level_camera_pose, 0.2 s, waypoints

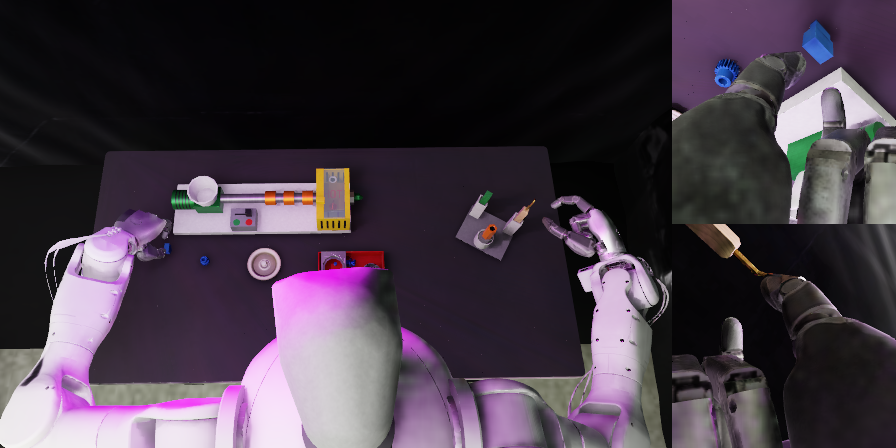R 474 1084 426, -74 45 50, -55 2 -84, 29, tips -50 -74 200, -47 -111 199, -28 -77 98, -6 -78 91, 12 -85 82. L -413 1203 397, 1 100 1, 1 -1 100, 24, tips -46 80 195, -45 111 195, -26 79 99, -6 81 93, 13 86 83. Camera 1262, 0 94 35, 100 0 0
R618771356426545550445502416029t500500500i500500500m500500500r500500500l500500500 L397801349501600501501499600024t500500500i500500500m500500500r500500500l500500500

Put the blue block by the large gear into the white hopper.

R618771356426545550445502416030i500501500 L396804349501600501502499600036t498497501i499504501
